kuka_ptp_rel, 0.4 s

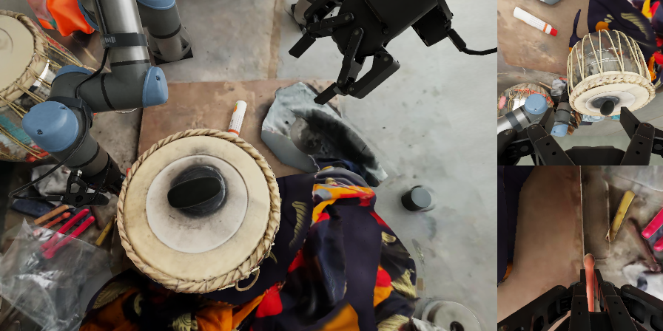R joints -97 -108 -114 -38 88 8, 539 -488 65, 15 -5 -99, -28 -96 0, 13. L joints -93 -101 -73 -90 51 -100, 575 -62 442, 4 -64 -77, 100 7 0, 84. Camera 795 -213 755, -33 10 -94, 27 96 1

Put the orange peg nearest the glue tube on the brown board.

R: PTP_REL {A1 6.72, A2 8.52, A3 -9.80, A4 1.36, A5 -1.45, A6 9.70}
R: GRIP(0.0)
L: GRIP(84.2)
